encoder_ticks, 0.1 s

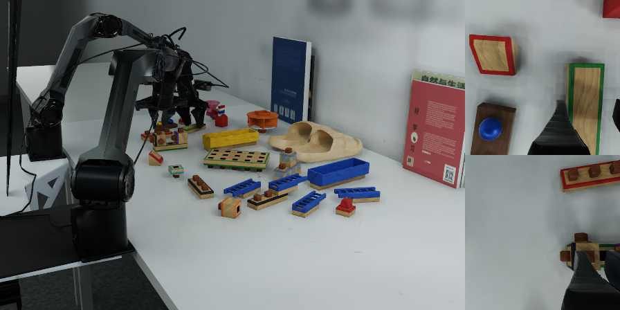R joints 54 135 -121 22 54 -40, 284 206 84, 5 51 -86, 100 -8 1, 21. L joints 7 119 -86 6 44 -24, 460 367 26, 25 11 -96, 42 -91 0, 48. Camera -200 -1169 451, 44 84 -30, 89 -46 1
2658,3587,670,2301,2658,1588,21,2122,3404,1075,2117,2553,1776,48

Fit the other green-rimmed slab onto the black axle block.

2637,3483,815,2289,2602,1595,20,2122,3410,1085,2122,2543,1773,49
